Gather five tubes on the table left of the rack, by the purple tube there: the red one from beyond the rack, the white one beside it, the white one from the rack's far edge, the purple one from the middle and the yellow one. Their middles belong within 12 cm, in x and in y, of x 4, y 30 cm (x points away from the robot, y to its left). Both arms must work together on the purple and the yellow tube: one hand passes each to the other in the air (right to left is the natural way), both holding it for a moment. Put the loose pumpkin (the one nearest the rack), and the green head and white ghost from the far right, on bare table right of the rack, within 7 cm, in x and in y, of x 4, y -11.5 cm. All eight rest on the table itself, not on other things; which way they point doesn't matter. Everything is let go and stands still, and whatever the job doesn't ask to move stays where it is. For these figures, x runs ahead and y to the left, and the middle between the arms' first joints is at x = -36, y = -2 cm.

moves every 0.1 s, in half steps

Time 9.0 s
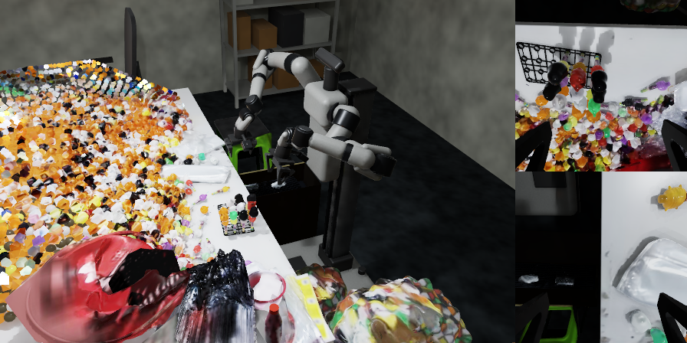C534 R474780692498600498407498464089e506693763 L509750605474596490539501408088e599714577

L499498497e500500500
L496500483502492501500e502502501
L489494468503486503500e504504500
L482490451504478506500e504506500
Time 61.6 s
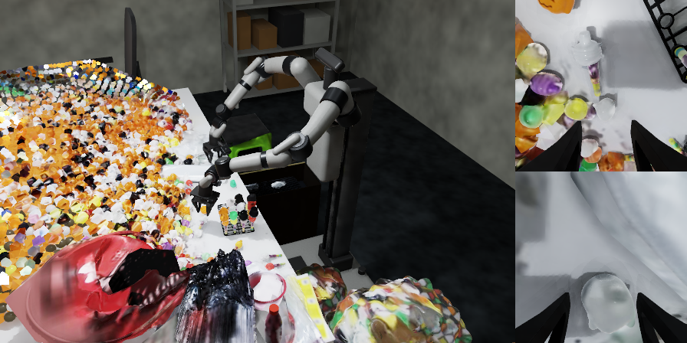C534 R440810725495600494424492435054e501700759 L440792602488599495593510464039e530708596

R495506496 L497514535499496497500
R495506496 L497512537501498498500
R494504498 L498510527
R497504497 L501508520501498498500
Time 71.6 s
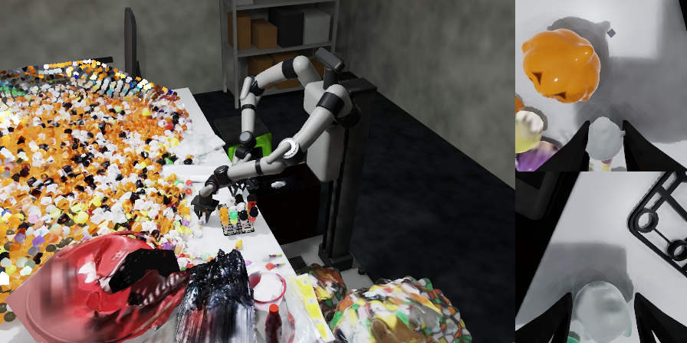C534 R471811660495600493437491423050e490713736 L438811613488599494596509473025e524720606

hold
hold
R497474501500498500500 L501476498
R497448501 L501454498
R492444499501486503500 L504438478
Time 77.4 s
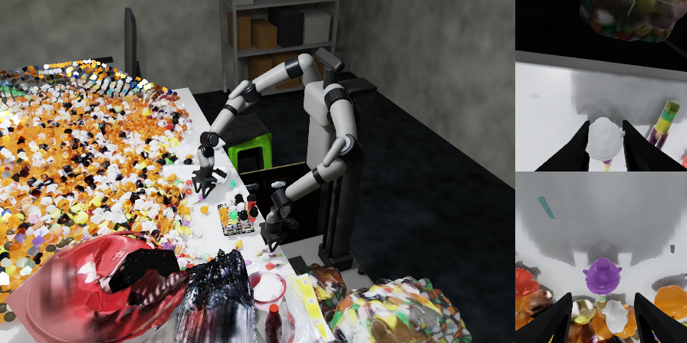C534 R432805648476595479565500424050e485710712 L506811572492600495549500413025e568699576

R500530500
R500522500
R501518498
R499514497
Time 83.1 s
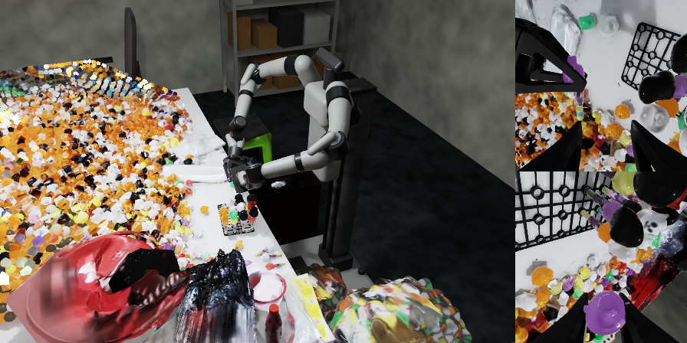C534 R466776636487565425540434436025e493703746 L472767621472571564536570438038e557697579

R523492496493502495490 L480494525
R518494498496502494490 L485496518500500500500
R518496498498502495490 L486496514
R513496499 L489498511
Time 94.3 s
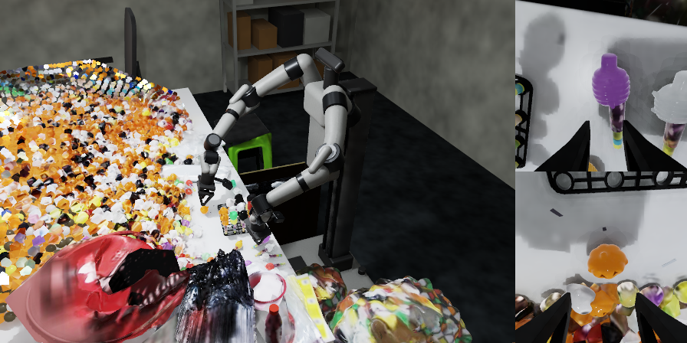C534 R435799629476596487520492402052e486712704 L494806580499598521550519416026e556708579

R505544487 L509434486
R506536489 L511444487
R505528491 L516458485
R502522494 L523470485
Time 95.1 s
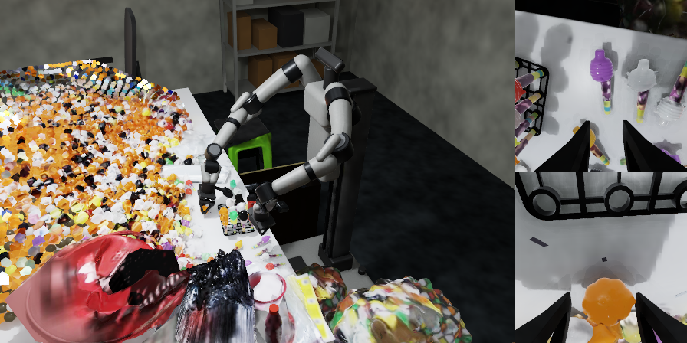C534 R436809628477596487520492402052e487717699 L497793577499598520551518416026e561698577

R502508494 L515488493
R504508495 L514490492
R504508495 L513490494
R501508496 L512490496
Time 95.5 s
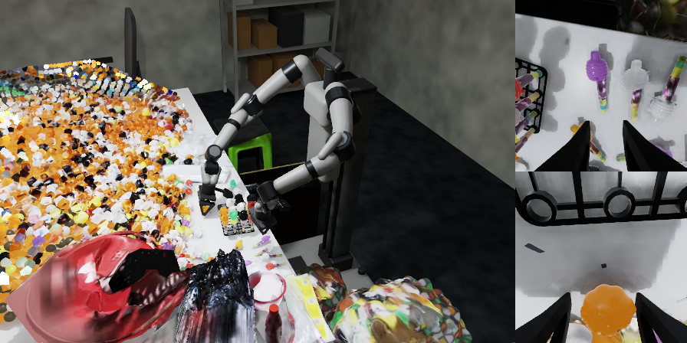C534 R436811628477596487520492402052e488718698 L499790575499598520551518416026e563697577

R501506496 L512490496
R504504495 L510496497
R504502495 L507498498
R504502495 L506500500
R503502497 L506500500
R504500495 L506500500
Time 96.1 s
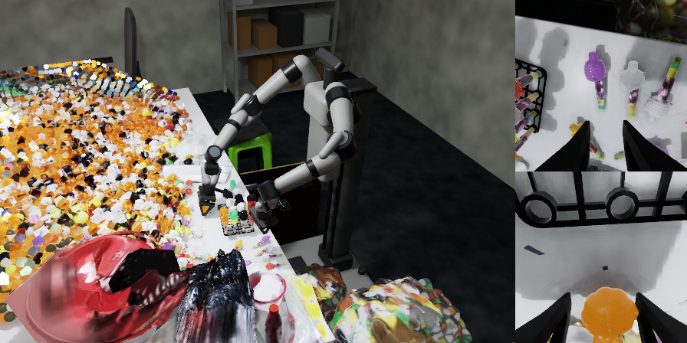C534 R436811628477596487520492402052e488719698 L499790575500598520551517415026e563696577

R503500497 L504500500
R503500497
hold
hold
R503502499498500499460
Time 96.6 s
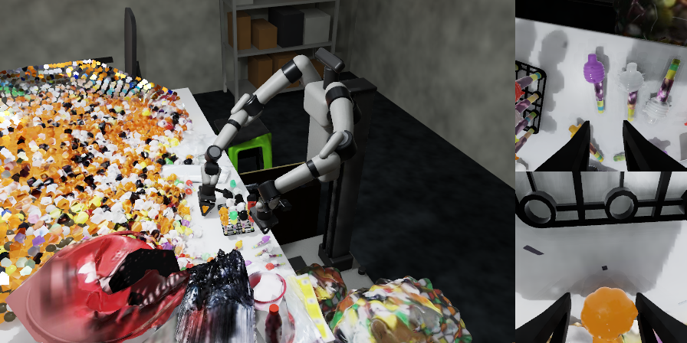C534 R436811628477596487520492402045e488719698 L500790575500598520551517415026e564696577

R501502498500500500460
R499502502500500500462
R500500500500500500473
R499500504500500500473
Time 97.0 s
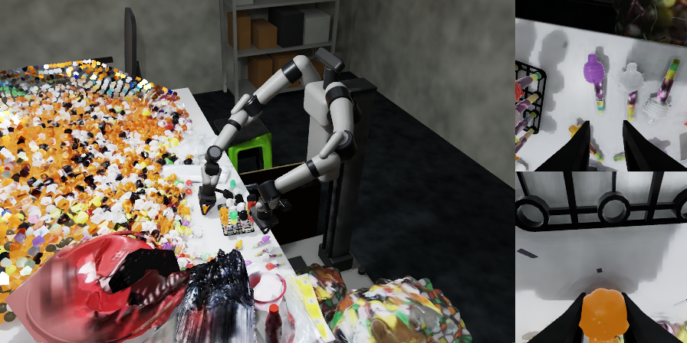C534 R436812627477596486521491403028e488718698 L500790575500598520551517415026e564696577

R497500503502500501473
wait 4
R499478502
R499456504
R504424512500508500490
R507412528499518502490
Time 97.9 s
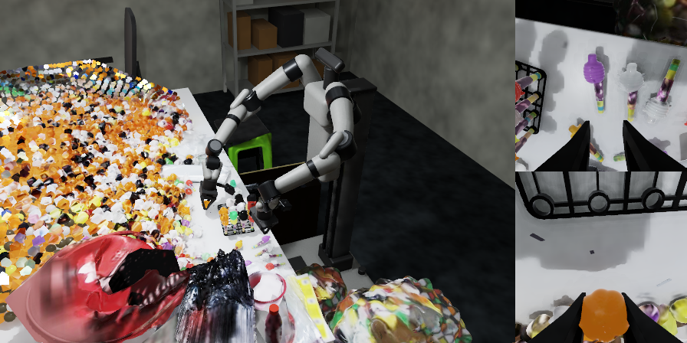C534 R439802627478597486518490402028e486714704 L500790575500598520551517415026e564696577

R517440551501520503490
R525474571502520501490
R533494572503520499490
R532496570502520501490
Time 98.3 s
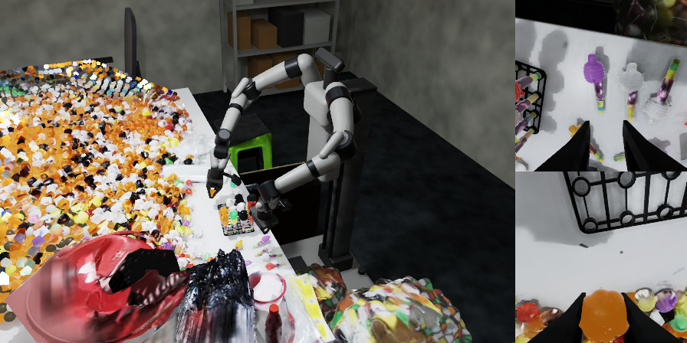C534 R445796638476596489506490401028e486708719 L500790575500598520551517415026e564696577

R534492564500520500490
R536496565500518500490
R534514564502520501490
R531526559503520499490
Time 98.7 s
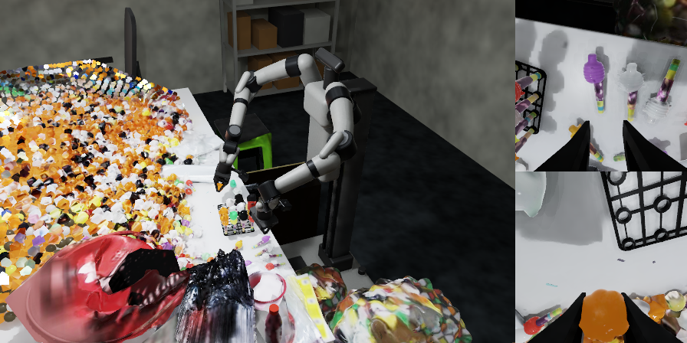C534 R452797649473596492494490401028e487705730 L500790575500598520551517415026e564696577

R530530550501518498490
R518520530501510498490
R508524514
R505530504500504500490
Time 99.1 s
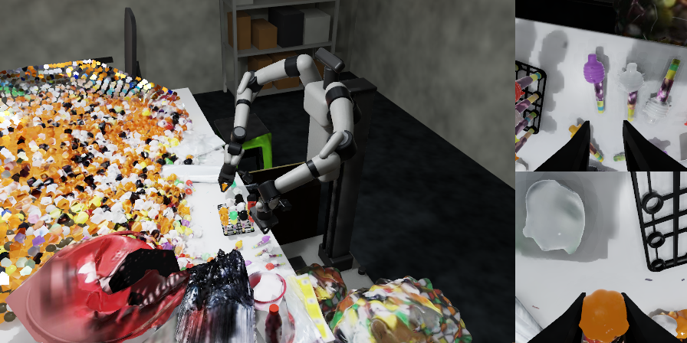C534 R456802655474597495488492401028e488707733 L500790575500598520551517415026e564696577

R501532503
R504526500
R503520497
R501516498
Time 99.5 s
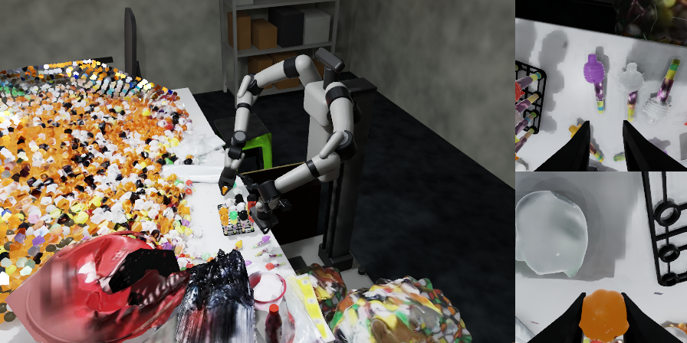C534 R456807655474597495487492401028e488710732 L500790575500598520551517415026e564696577

R501514498
R503512499498502499490
R501510498
R501510498
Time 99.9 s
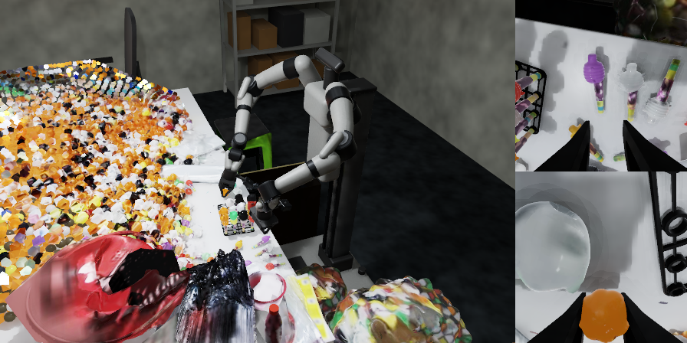C534 R456810656475597495487492401028e488712732 L500790575500598520551517415026e564696577

R499510497
R499506497
hold
hold
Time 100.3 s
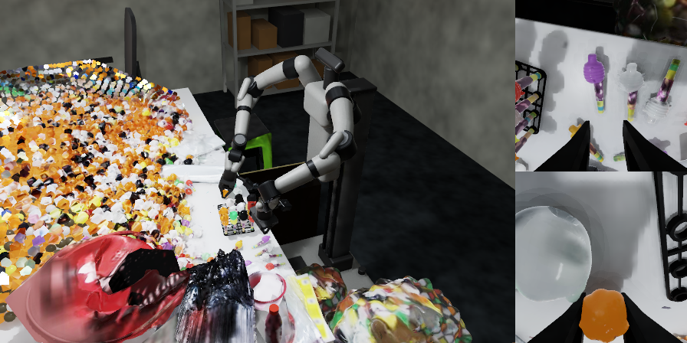C534 R456811656475597495486492401028e488712731 L500790575500598520551517415026e564696577

hold
hold
hold
hold
R501500498500502500522
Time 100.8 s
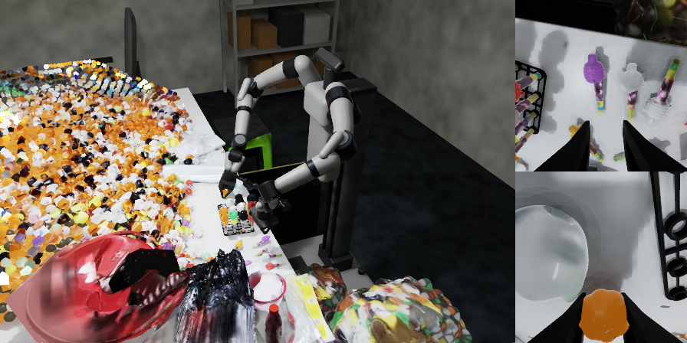C534 R456811655474597495486491401028e488713731 L500790575500598520551517415026e564696577

R500500500500502500522
R502500501500500500520
hold
hold
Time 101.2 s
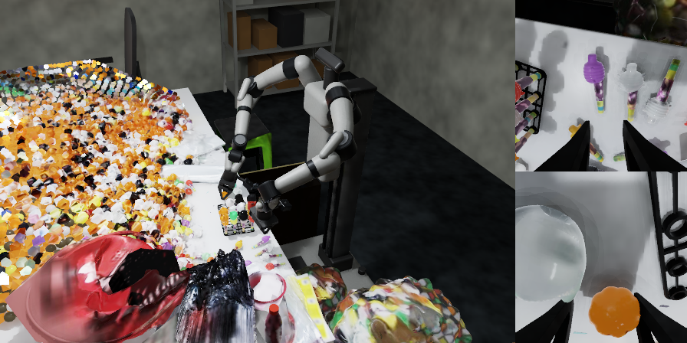C534 R456811655474597495486491401048e488713731 L500790575500598520551517415026e564696577

hold
hold
R500480500
R500460500
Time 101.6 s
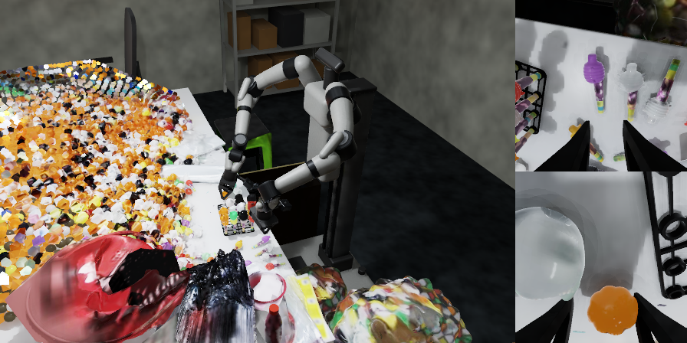C534 R456810655474596494486491401048e488712731 L500790575500598520551517415026e564696577

R499432504
R496418511
R501416532
R507420550
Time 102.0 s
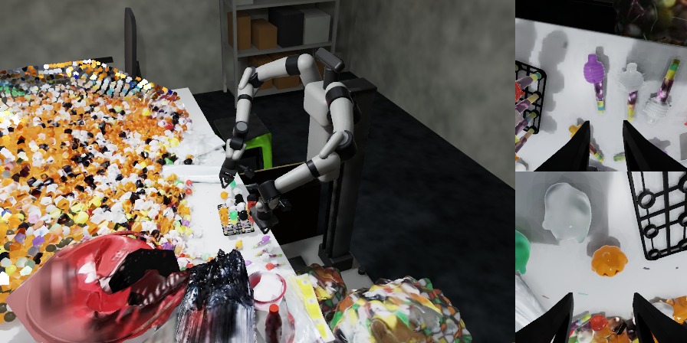C534 R458794657474596493487490401048e490702737 L500790575500598520551517415026e564696577

R502452541
R498486523
R507502505
R507502503
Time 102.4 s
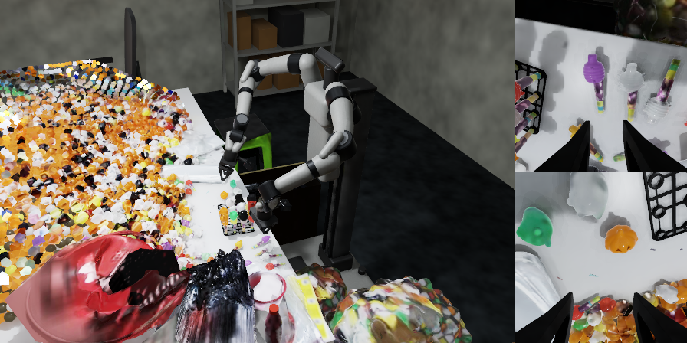C534 R457789661472596494486490402048e491697741 L500790575500598520551517415026e564696577

R506502502
R506502502
R504502501
hold
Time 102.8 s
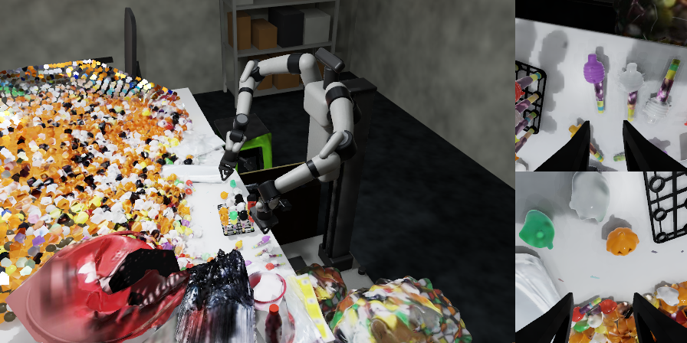C534 R457789661473596494486490402048e491697741 L500790575500598520551517415026e564696577

hold
hold
hold
hold
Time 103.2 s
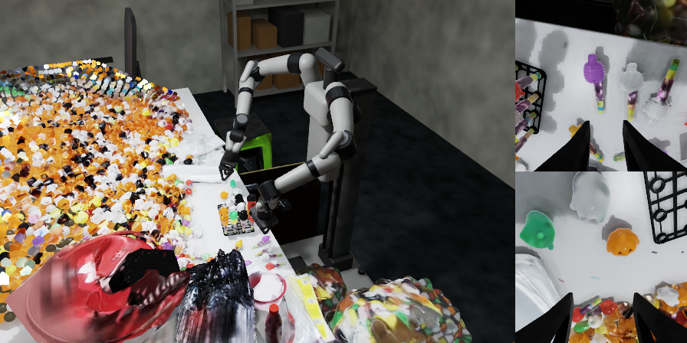C534 R457789661474596494486490401048e491697741 L500790575500598520551517415026e564696577

hold
hold
hold
hold
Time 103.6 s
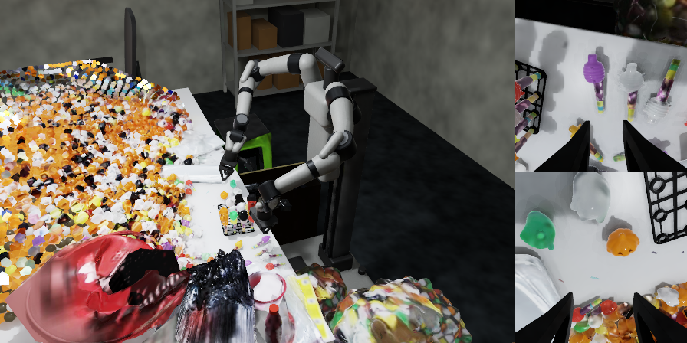C534 R457790661474596494486490401048e491697741 L500790575500598520551517415026e564696577

hold
hold
hold
hold
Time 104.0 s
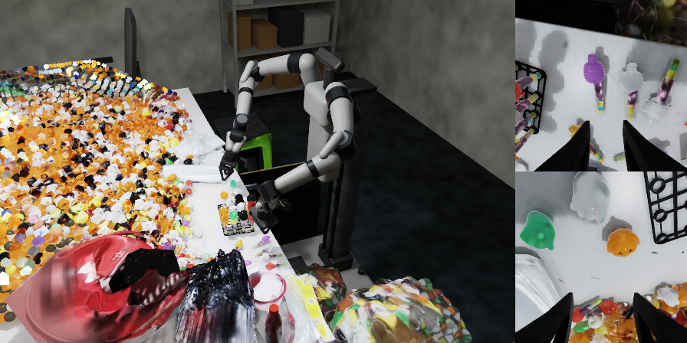C534 R457790661474596494486490401048e491697741 L500790575500598520551517415026e564696577

done
